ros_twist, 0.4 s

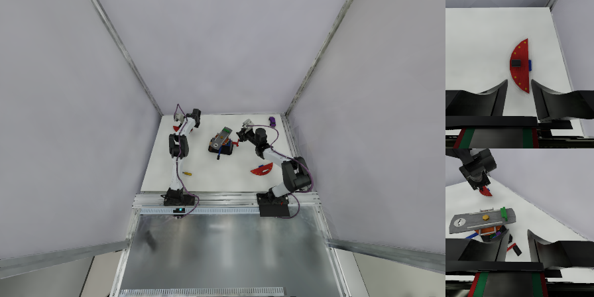R 419 -105 200, 77 62 -15, 63 -77 12, 42. L 553 322 76, 31 77 -56, 95 -24 19, 54. Camera -146 2 970, 49 1 -87, -1 -100 -2

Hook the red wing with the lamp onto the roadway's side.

right_twist: {linear: {x: 0.000, y: 0.000, z: 0.000}, angular: {x: 0.00, y: 0.00, z: 0.00}}
right_gripper: {position: 0.041}
left_twist: {linear: {x: 0.004, y: 0.010, z: -0.012}, angular: {x: 0.01, y: 0.00, z: 0.01}}
left_gripper: {position: 0.055}
